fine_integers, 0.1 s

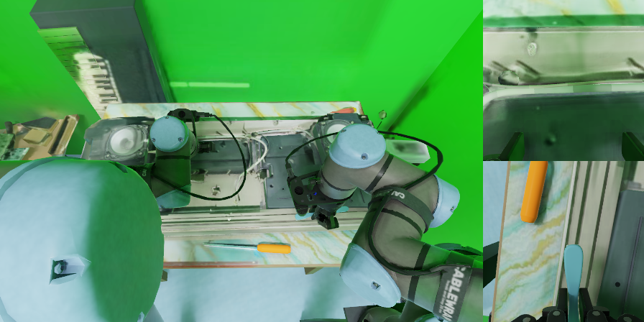R 295 -177 103, -1 0 -100, 99 12 -1, 14. L 556 155 47, 47 -3 -88, -5 -100 0, 88. Camera 79 31 745, 52 -4 -85, -7 -100 0
29534,-17672,10332,-20784,-23486,41,1357,55623,15526,4706,30323,-786,7634,8760

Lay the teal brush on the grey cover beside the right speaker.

37384,-14930,8895,-20792,-23495,27,40,55620,15528,4707,30325,-786,7605,8760
